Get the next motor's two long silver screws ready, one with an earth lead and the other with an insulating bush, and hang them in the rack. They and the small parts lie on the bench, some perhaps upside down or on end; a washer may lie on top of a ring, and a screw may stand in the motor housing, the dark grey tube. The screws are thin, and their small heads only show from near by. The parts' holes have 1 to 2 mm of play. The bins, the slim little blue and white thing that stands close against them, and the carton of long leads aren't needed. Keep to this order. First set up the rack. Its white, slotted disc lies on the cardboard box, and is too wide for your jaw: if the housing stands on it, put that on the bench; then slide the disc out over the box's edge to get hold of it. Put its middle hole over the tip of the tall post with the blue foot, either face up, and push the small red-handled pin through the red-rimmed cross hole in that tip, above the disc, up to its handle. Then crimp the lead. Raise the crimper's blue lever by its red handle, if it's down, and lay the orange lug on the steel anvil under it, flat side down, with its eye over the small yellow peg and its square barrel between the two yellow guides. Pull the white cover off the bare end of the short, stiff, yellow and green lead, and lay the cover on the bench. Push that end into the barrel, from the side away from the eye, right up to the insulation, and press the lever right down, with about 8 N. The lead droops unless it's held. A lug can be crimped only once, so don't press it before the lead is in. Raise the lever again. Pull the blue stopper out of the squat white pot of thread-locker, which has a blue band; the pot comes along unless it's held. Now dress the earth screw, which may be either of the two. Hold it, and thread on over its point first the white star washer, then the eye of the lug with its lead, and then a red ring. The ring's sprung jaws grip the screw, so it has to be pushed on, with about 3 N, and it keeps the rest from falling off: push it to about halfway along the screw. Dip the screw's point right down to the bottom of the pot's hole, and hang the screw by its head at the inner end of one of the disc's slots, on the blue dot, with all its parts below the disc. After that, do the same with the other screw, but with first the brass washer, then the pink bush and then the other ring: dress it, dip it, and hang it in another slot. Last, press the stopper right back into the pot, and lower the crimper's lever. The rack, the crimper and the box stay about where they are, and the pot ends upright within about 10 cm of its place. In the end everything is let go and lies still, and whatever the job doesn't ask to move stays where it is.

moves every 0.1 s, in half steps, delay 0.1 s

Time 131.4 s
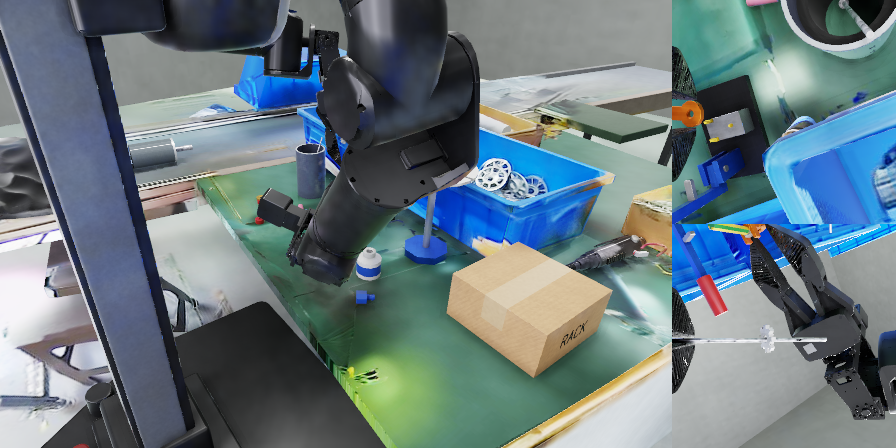C530 R517580452529476592527409468003e513523348 L509598488520596482598480506019e412518496

L481428494519560467490
L483432494519560467490
L481440494521560470490
L481444492521560468490
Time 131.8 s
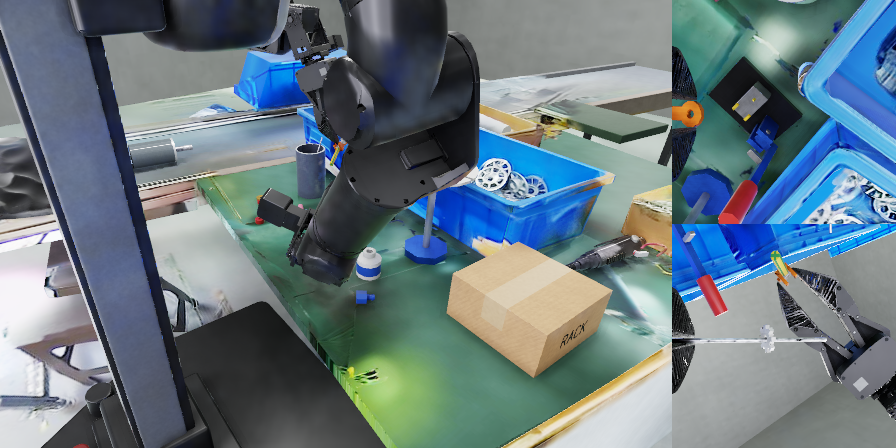C530 R517580452529476592527409468003e513523348 L506584487536592483583460461019e401506507

L481450492521560468490
L479454494521560470490
L481456492519558469490
L481458492519558469490
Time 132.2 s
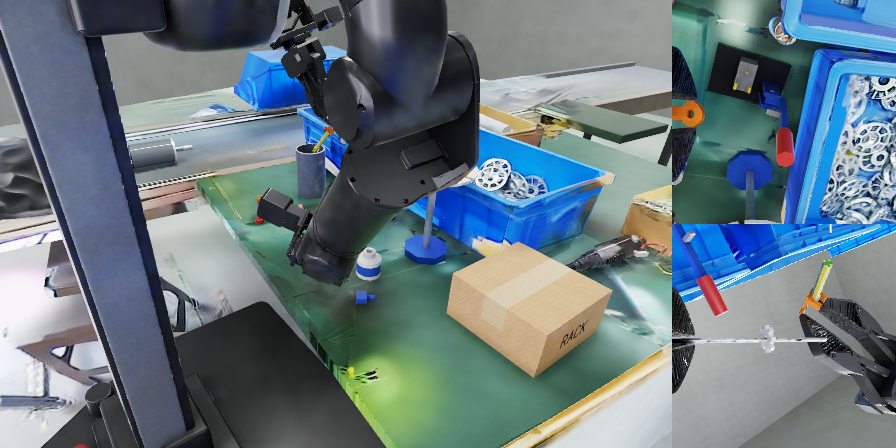C530 R517580452529476592527409468003e513523348 L503574485547585478552453429019e395494515

L479462492518556471490
L481464492518554471490
L482470490518554471490
L480474488518554471490
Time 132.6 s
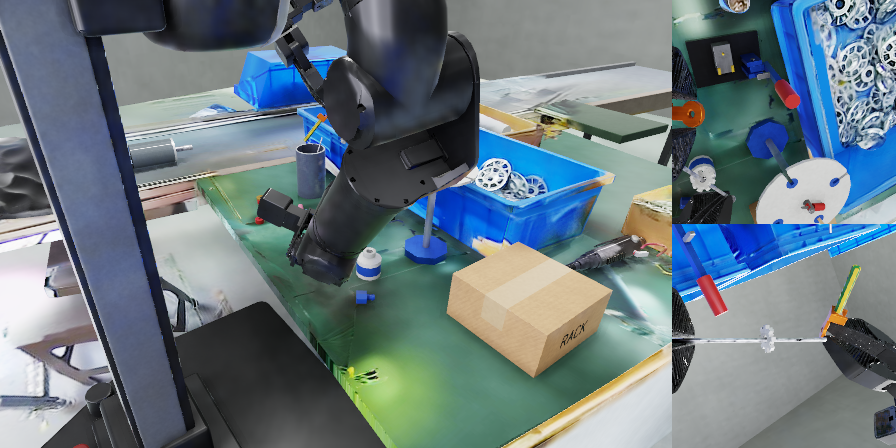C530 R517580452529476592527409468003e513523348 L500566484556576467502459409019e391480521

L478482487518554473490
L476488487516554473490e491466504
L478494487516554473490
L479500492516552473490
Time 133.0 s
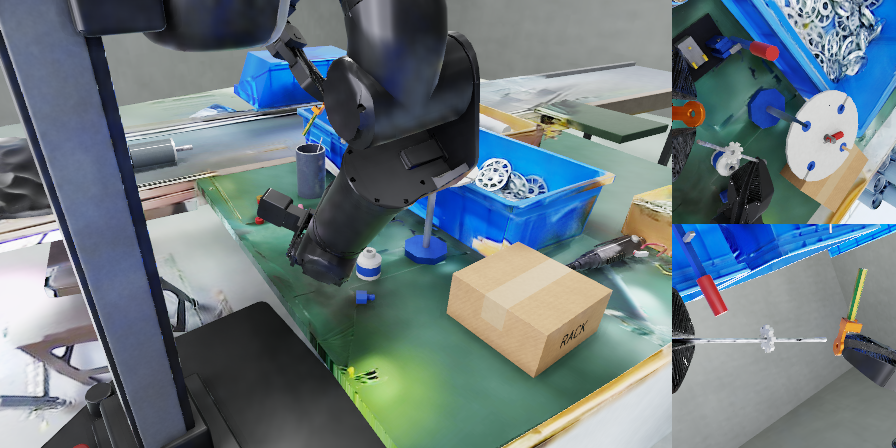C530 R517580452529476592527409468003e513523348 L497561482557570456463473411019e389471523

L481506492515546477490
L481514492512542480490
L492514488508532483490
L501516488505522487490
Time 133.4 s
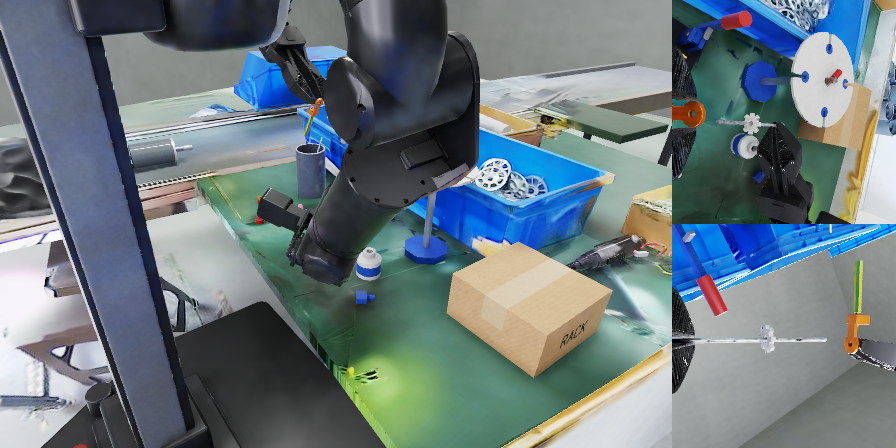C530 R517580452529476592527409468003e513523348 L493562481550566444428495430019e388472522

L510514484504512493490
L514512481
L512504484
L504498489
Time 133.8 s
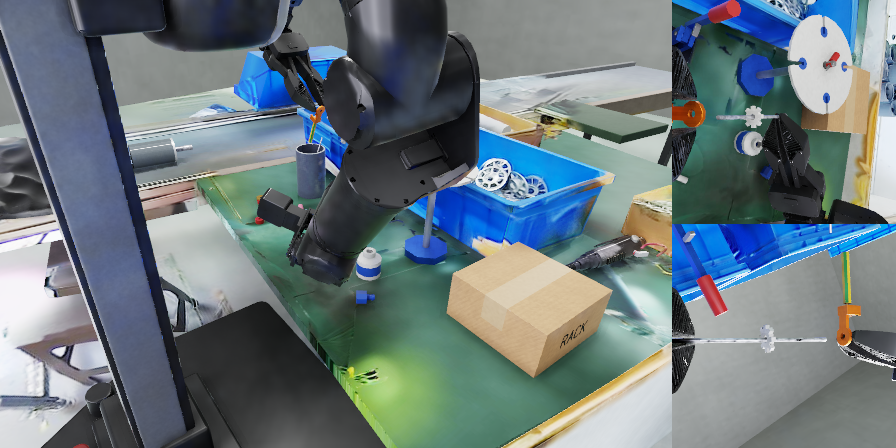C530 R517580452529476592527409468003e513523348 L494565479548565442423500436019e388477521

L501498494
L501500494
L501500494
L501500496
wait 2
L506504491
L511506486
L512508482502500500490
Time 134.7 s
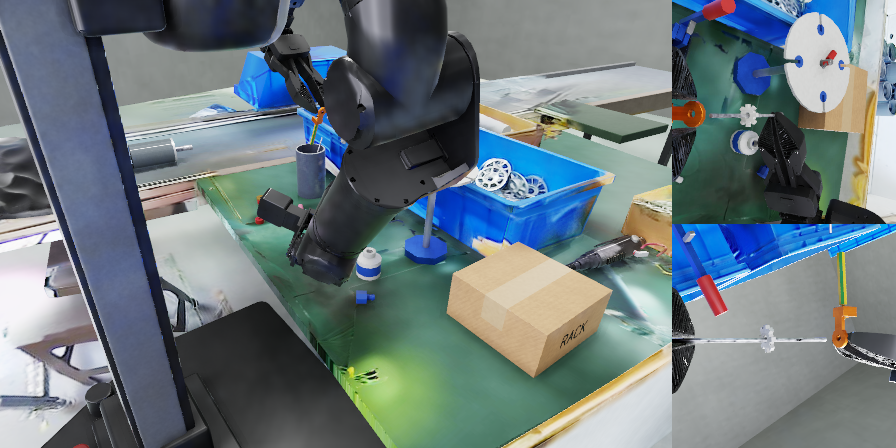C530 R517580452529476592527409468003e513523348 L495565478549565441423500436019e389479520

L512508482
L509502488
L505500495
hold
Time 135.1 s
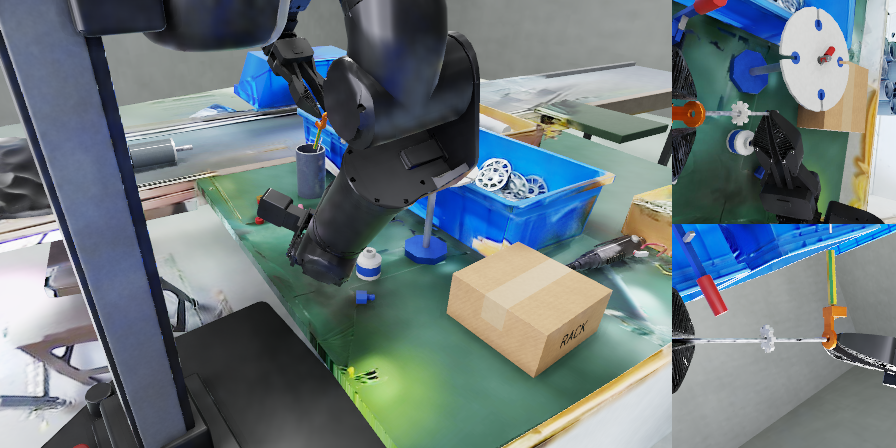C530 R517580452529476592527409468003e513523348 L497567474548565442423500436019e389483519

hold
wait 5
L500502500502500500490
L502504498
L503502495
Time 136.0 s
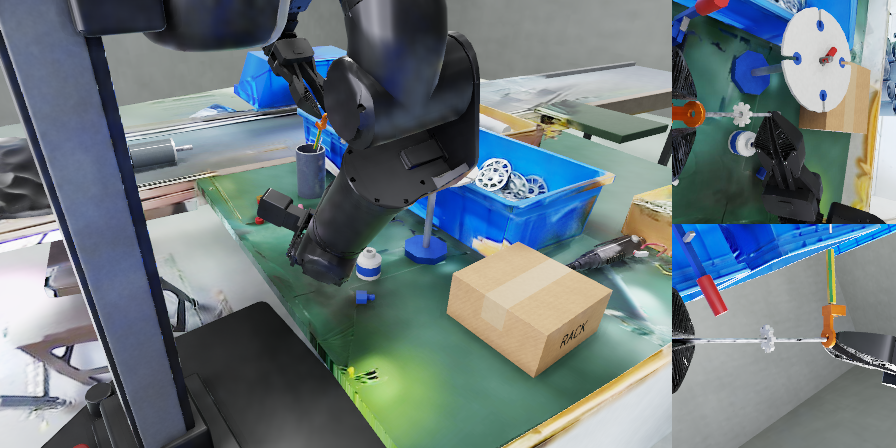C530 R517580452529476592527409468003e513523348 L497567475548566442423500436019e389483519

L506502493
L506502491
L504502493
R496496501 L502500492
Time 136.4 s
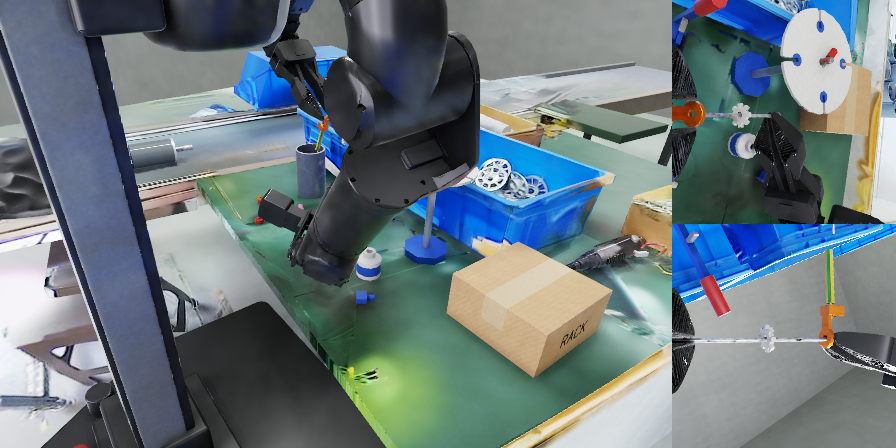C530 R517581452530476592526409468003e513523348 L498568474548566443423501436019e390484518

R496496501 L499498494
hold
hold
hold
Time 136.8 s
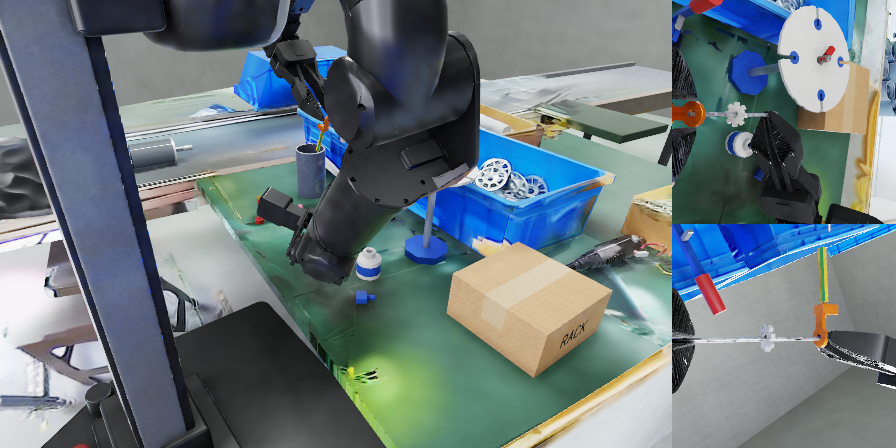C530 R517580452529475592527409467003e513523348 L498568473548566443423501436019e390485518

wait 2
L506504493
L511508486
L522516472
L531522461
L533522458
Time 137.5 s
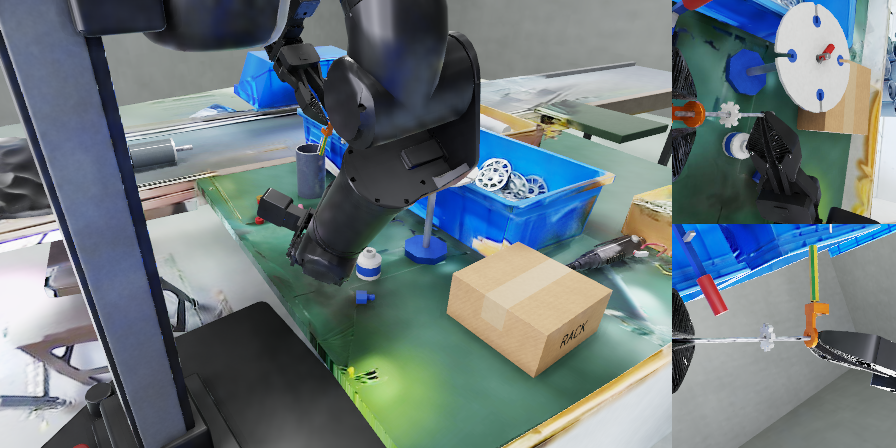C530 R517580452529476592527409468003e514523348 L500569471548566443423501436019e391488517

L532520464
L519512479498500500514
L508504491500500500512
L502502500500498500510
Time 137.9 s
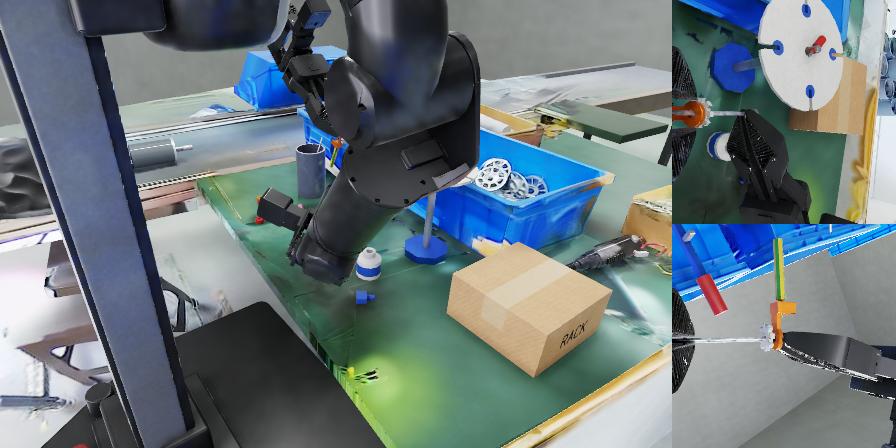C530 R517580452529476592527409468003e514523348 L505573464548566442423500436023e395497513

hold
hold
hold
hold
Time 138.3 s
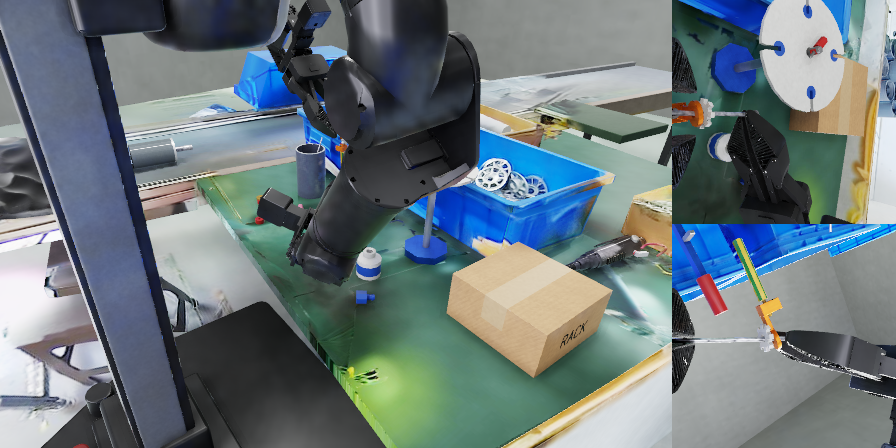C530 R517580452529476592527409468003e514523348 L505573464549566443424500435030e395497513

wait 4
L481488521
L465474542
L446466560507504504500
L438462563509506504500
L434476543521512508500
